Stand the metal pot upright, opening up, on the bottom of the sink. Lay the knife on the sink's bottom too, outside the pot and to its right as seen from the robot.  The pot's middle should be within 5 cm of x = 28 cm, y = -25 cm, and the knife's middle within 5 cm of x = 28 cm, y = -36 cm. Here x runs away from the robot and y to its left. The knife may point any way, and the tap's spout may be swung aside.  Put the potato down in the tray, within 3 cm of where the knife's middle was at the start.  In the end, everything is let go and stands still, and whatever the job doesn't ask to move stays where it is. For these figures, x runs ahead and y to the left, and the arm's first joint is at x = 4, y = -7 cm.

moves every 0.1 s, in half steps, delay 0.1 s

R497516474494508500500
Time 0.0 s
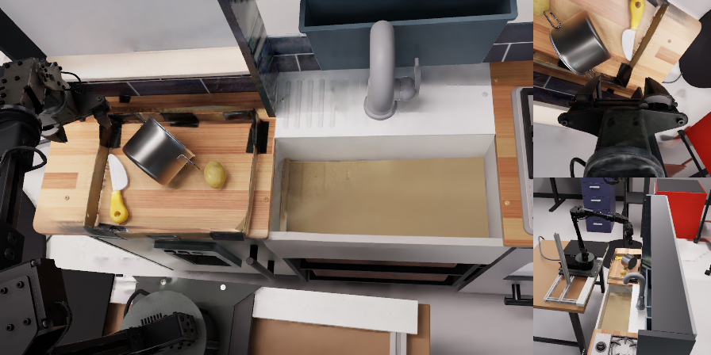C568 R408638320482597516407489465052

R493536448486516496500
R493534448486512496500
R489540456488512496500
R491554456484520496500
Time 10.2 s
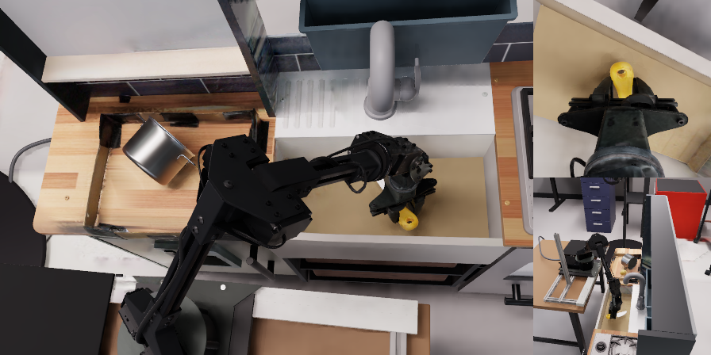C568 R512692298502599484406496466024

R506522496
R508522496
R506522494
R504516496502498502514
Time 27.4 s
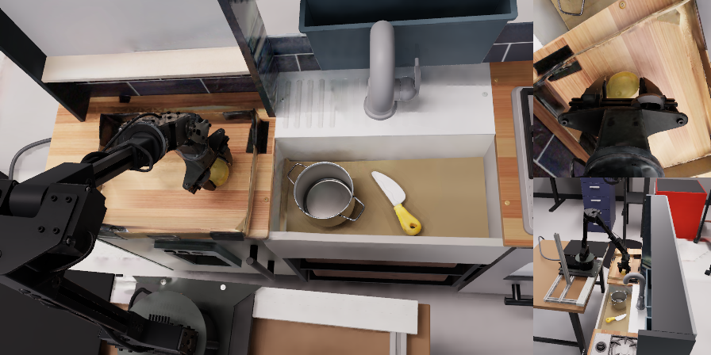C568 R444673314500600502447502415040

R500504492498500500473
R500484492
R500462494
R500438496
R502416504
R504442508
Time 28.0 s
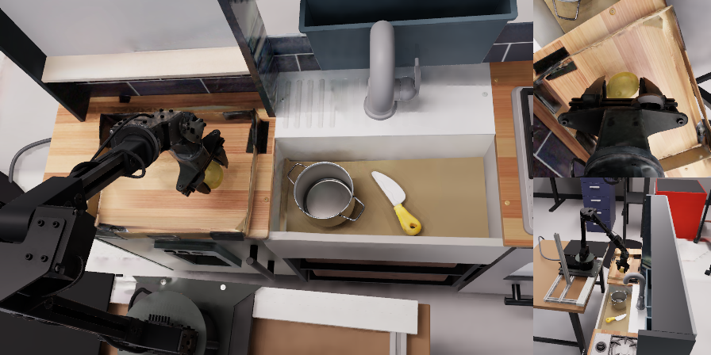C568 R443667310499600498447498415040

R504474514506500498490
R504490506
R502492504
R502494504
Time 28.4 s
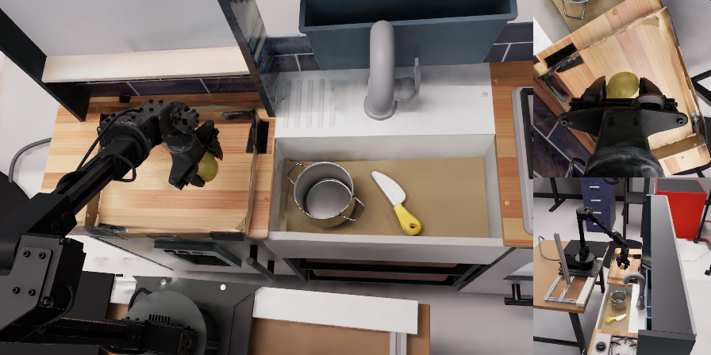C568 R443662311500600500447500415040

R502494506
R502494504
R502496502
hold
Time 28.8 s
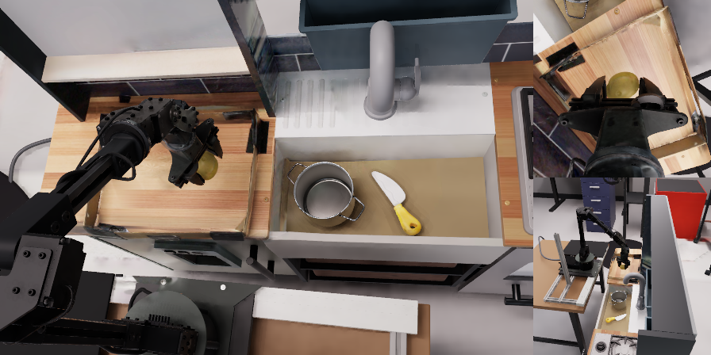C568 R443662312500600500447500415040

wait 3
R472490501502496500490
R442484501500490500490
R426482498500486500490
R448488499502488500490
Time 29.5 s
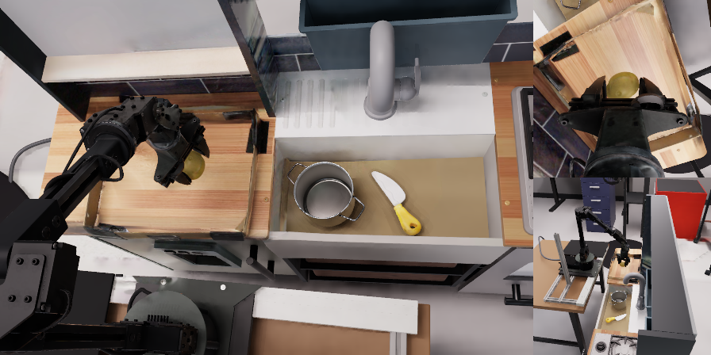C568 R437659312500600500449500414040

R448496501502486500490
R434502500500486500490
R420506500500482500490
R442506497498486500490
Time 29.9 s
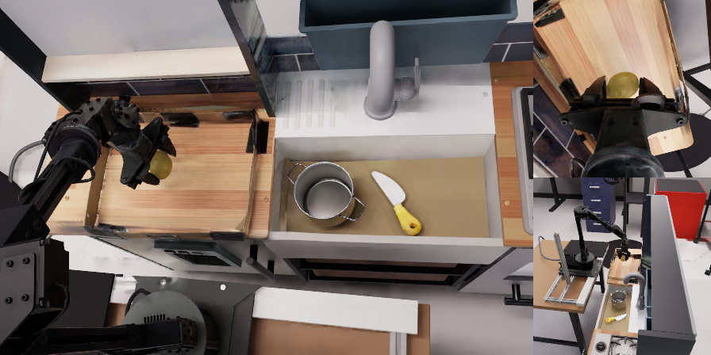C568 R425658312500600502456502410040

R444516499498484500490
R436526498498486500490
R428532496498484500490
R446526499498488500490
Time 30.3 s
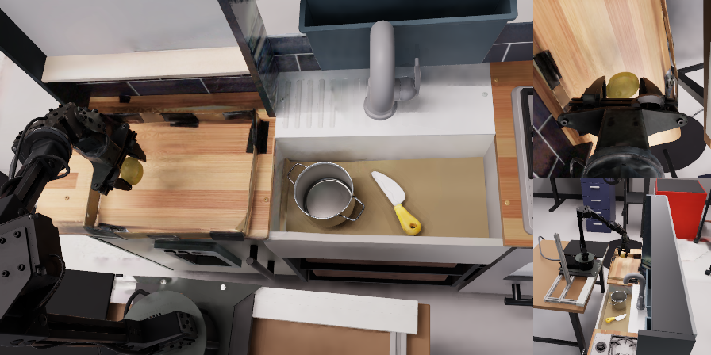C568 R414660311500600500464500407040

R460532499498492500490
R470538501
R474538499500496500490
R478532497
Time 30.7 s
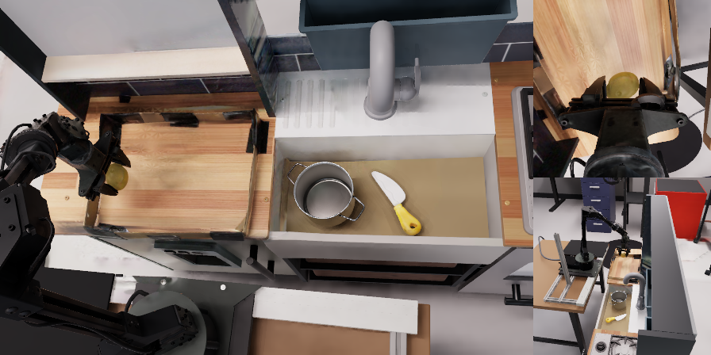C568 R407665312500600500468500405040

R482524500
R490518498
R492516500
R492518500
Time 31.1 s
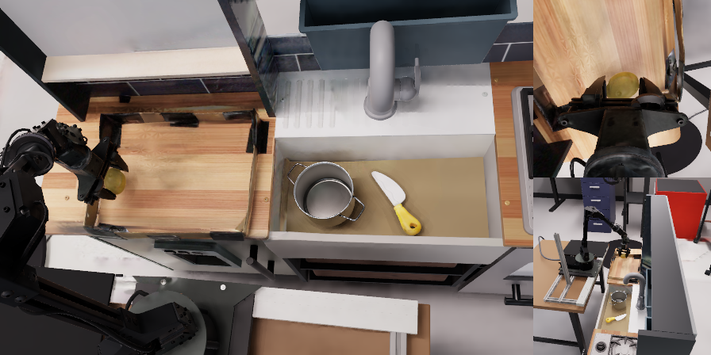C568 R404669311500600500469500405040

R492520500
R492520500
R494520500
R494516500
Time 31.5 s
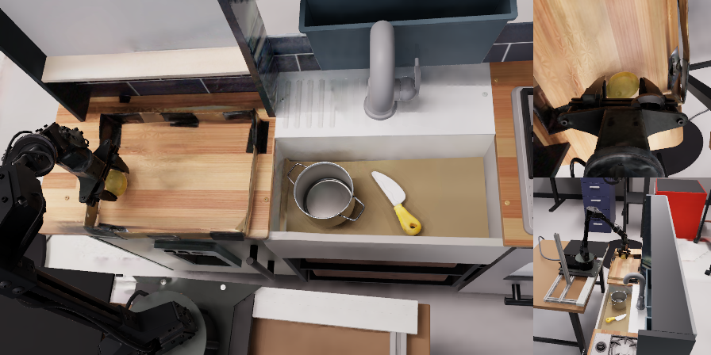C568 R403672312500600500469500405040

R494510500500498500514
R496506500500498500513
R496506500500498502510
R498506500
